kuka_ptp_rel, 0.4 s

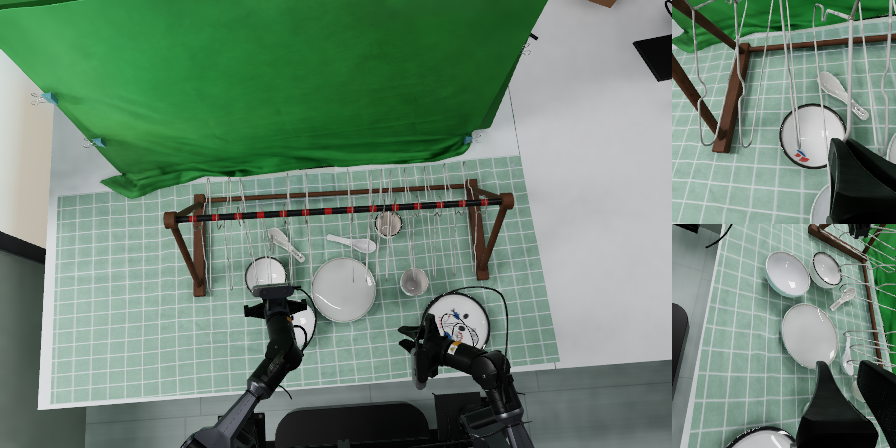R joints 13 58 -50 41 57 -104, 210 -119 247, 35 65 -68, 87 4 48, 26. L joints -39 81 -58 51 51 -65, 345 186 190, 69 19 -70, 6 -98 -20, 2. Camera 165 41 1524, 24 -2 -97, -7 -100 0

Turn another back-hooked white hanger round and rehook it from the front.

R: GRIP(26.4)
L: PTP_REL {A1 -12.34, A2 -22.21, A3 6.75, A4 1.46, A5 11.74, A6 24.85}
L: GRIP(0.0)
